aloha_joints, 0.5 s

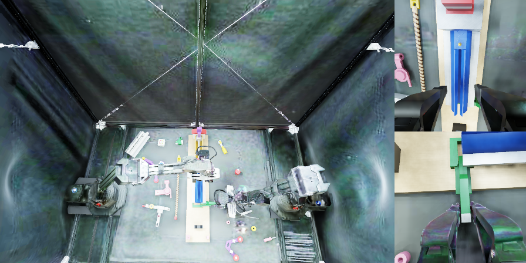R joints 6 4 59 13 -21 -8, -27 -108 36, -2 70 -71, 100 2 -1, 11. L joints 8 33 -30 1 90 -85, 68 -17 125, 1 9 -100, 4 -100 -9, 40. Camera -208 17 1216, 45 -1 -89, 2 -100 2
[0.142, 0.583, -0.524, 0.024, 1.576, -1.485, 0.66, 0.102, 0.072, 1.025, 0.221, -0.366, -0.138, 0.18]

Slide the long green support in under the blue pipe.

[0.142, 0.583, -0.524, 0.024, 1.576, -1.485, 0.66, 0.097, 0.094, 0.971, 0.237, -0.333, -0.151, 0.08]
